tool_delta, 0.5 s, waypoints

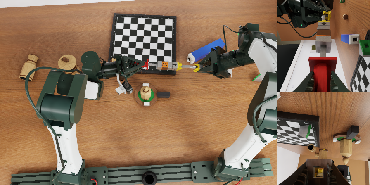R 216 780 365, -72 69 8, -3 8 -100, 24. L -2 766 373, 98 2 18, -3 100 6, 20. Camera 895, -1 94 33, 100 1 0

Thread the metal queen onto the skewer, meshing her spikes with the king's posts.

R463501523501502502476 L502499501500501501480
